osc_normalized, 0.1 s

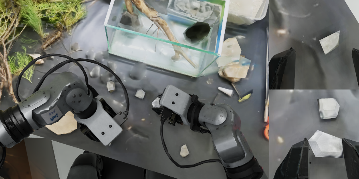R 238 -91 37, 28 65 -70, 91 -42 -2, 28. L 170 35 48, -42 -39 -82, -69 72 1, 48. Camera 149 7 713, 18 -6 -98, 0 -100 6

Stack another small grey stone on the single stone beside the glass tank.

[0.004, 0.011, 0.000, 0.000, 0.000, 0.000, 0.99, -0.014, 0.003, -0.004, 0.009, 0.004, -0.026, -0.20]
